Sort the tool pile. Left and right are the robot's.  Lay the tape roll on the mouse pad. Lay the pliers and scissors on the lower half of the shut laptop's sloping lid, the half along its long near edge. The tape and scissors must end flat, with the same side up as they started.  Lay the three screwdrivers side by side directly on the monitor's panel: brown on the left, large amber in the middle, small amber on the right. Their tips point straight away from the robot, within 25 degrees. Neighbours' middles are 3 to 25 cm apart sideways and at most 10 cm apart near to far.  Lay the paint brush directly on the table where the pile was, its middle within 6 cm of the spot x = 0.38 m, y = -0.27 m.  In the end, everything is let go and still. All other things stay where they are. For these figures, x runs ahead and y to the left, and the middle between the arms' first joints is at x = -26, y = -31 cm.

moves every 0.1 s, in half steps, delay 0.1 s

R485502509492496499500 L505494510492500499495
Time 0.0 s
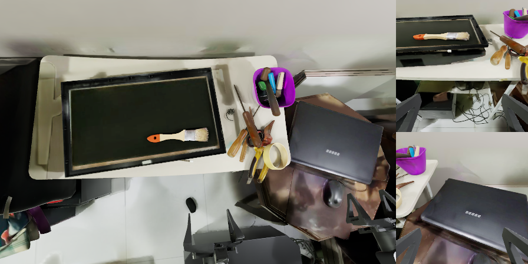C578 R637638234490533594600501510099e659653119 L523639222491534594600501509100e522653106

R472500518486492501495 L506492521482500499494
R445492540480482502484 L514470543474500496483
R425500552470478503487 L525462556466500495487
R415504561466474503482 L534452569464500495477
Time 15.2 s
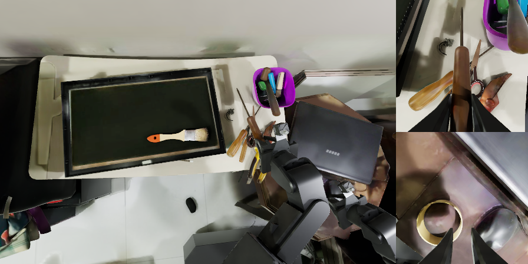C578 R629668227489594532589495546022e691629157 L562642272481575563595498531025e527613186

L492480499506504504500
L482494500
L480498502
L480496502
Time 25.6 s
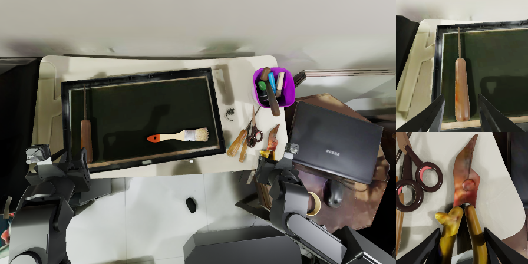C578 R577660257509585552597504476052e628617191 L441628261494563577600500508041e464592149

R527420488506494499500
R510416495510494501500
R505420508514494501500
R502454504510494501500
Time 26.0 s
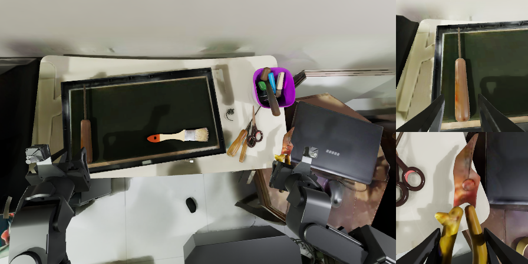C578 R584652253510586550597503476052e637614194 L441628261494563577600500508041e464592149

R502476504508496499500
R501484506506498499500
R500484506506498499500
R500484506506498499500
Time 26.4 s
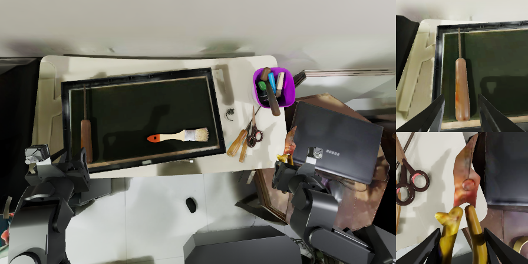C578 R584649253509585551597504477052e639612196 L441628261494563577600500508041e464592149

R500486506
R500484506
R500484506
R500484506
R500484506
R500484506
R500486504
R502490504
R502496502
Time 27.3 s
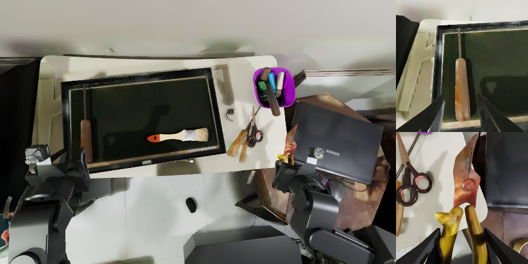C578 R583648254509584553597504478052e639612196 L441628261494563577600500508041e464592149

hold
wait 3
R514498501500492498500
R524498500500482498500
R546498500502470498500 L522500500498502500500
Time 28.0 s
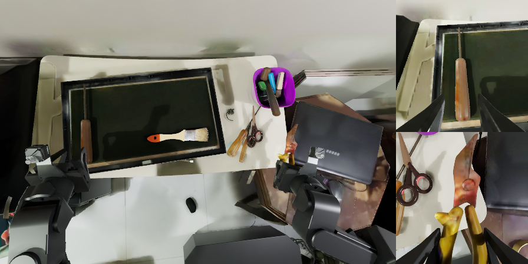C578 R585647254508583555598503482052e642612196 L441628261494563577600500508041e464592149

R557502495500460498500 L546500498496504500500
R567504490498454500500 L591498498494510501500
R571504490498454500500 L621496498494514501500
R573498494502454500500 L644490500494518501500
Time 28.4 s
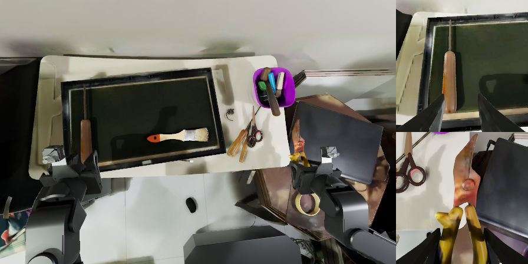C578 R595646255494583556599499513052e662612193 L450629259494568573600500507041e464595147

R569496496502452500500 L655490499494518501500
R567498496500454500500 L663492500494520501496
R566500500500456498500 L677500499492522499500
R566504505500456498500 L677504499490522501500e543548536
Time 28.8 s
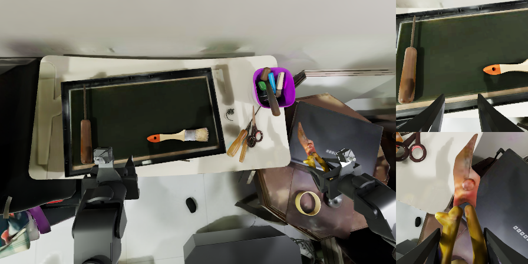C578 R607646253475582551587496549052e683607186 L473627256498572569600501501039e465600146

R569508512500456496500 L673504496490520501500e549548540
R588510533502460496500 L673504496492518495500
R601518545500462494500 L665496494492518499500
R596534546499464492500 L661498491492518501500
